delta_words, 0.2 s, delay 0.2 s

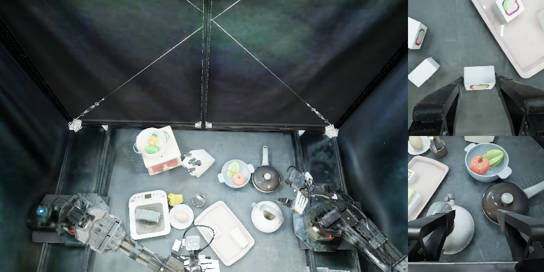R 305 1111 314, -66 70 27, 44 6 90, 59. L 4 1180 71, 12 93 36, 98 -16 8, 36. Camera 1247, 1 90 44, 100 -2 0

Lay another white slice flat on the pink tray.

R right 0 L right 41 up 16 away 12 tipnear 18 ccw 10 tipright 4 close 36
